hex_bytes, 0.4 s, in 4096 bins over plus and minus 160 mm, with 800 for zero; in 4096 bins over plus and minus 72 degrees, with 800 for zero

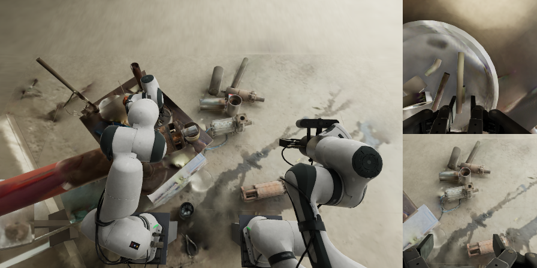R 364 712 287, 1 86 50, 100 1 -3, 89. L -285 1098 649, 0 100 0, 5 0 100, 25. Camera 1121, -1 91 41, 100 2 0

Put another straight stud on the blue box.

8008008008008008000009487EF8017FF7FD83BB9C
